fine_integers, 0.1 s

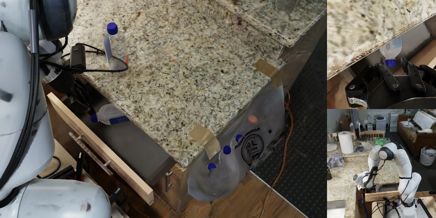R 285 304 -59, 22 -49 -84, -52 -79 33, 47. Camera 63 -240 854, 36 35 -86, 70 -72 0
28503,30374,-5855,25742,-6556,4799,4734

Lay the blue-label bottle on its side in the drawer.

26058,30021,2427,26053,-6963,4451,8790
